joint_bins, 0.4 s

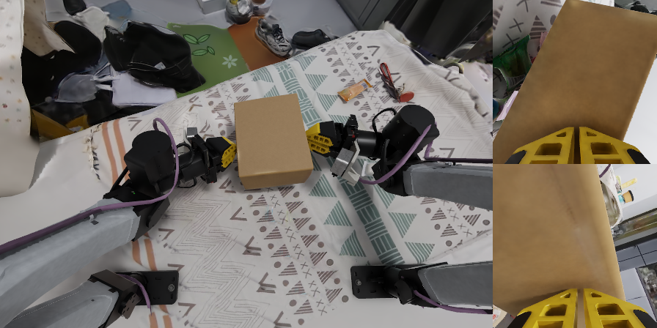R joints 9 105 35 58 -70 -78, 329 -101 129, 19 98 -7, 40 -1 92, 4. L joints -24 89 27 38 32 -102, 311 75 112, 49 -80 -33, 52 -3 85, 3. Camera 138 48 551, 29 -1 -96, -2 -100 1

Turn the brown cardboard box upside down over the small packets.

129 121 123 109 137 106 10 131 131 131 127 132 139 10
